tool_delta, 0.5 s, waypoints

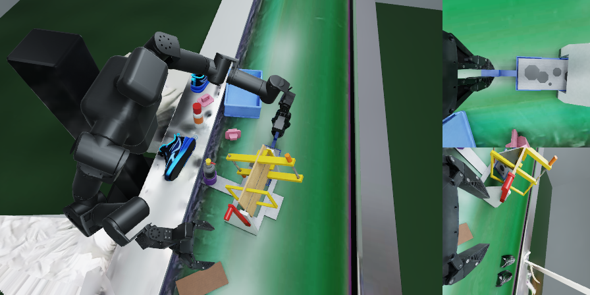R -21 971 180, 82 57 1, 2 -2 -100, 108. L 290 1185 796, -4 100 -9, -92 0 39, 18. Camera 1197, -1 86 52, 100 1 0

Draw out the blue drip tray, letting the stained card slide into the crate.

L446516479501495493482
